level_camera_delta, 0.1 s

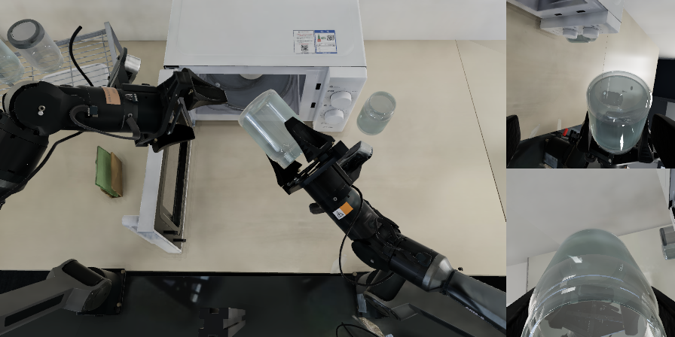R 38 505 258, -67 -24 71, -39 92 -5, 74. L -88 472 282, 76 59 28, 58 -80 13, 99. Camera 866, -2 93 38, 100 2 0

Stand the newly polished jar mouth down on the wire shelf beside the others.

R500500500500500500459 L537487492493507488501
